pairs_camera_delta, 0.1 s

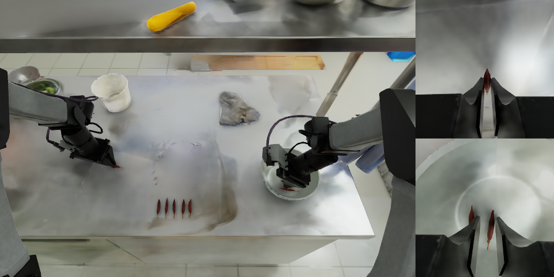R 248 137 734, -45 46 77, 19 -79 58, 20. L -322 84 762, 0 55 83, 26 -81 53, 9. Camera 700, -1 -58 -82

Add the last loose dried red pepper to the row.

R: position x=+8 y=-4 z=+1 rotation rx=+1.4 ry=+1.6 rz=+0.0 grip=+1 | L: position x=+0 y=-11 z=-17 rotation rx=+2.4 ry=-0.3 rz=+0.2 grip=-2
